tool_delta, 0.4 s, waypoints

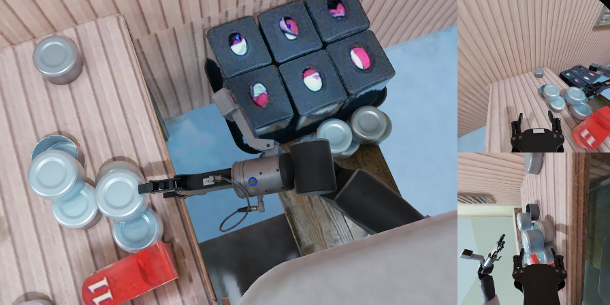R -114 781 124, -92 38 -10, 38 93 4, 70. L -386 677 9, 1 57 82, 100 3 -4, 70. Camera 862, 0 97 24, 100 0 0

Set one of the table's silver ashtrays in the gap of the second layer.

R499497521500500500500
